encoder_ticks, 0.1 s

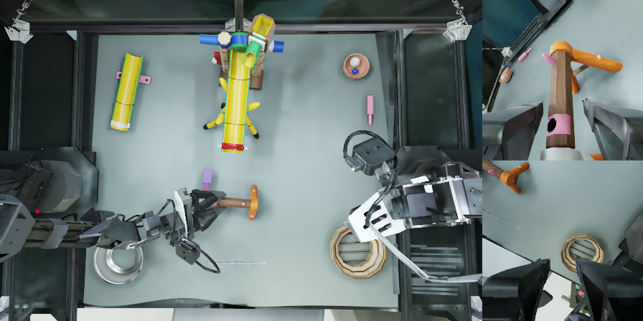R joints 4 -27 20 9 88 71, -57 -227 263, -16 13 -98, 41 -90 -18, 27. L joints -25 15 51 -54 -53 70, -37 44 71, 28 -89 -36, -70 7 -71, 38. Camera 3 -2 854, 7 0 -100, 0 -100 0
2089,1736,2279,2147,3049,2851,27,1764,2216,2631,1438,1446,2848,38

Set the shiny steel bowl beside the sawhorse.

2089,1736,2279,2147,3049,2851,28,1727,2181,2663,1401,1434,2861,38
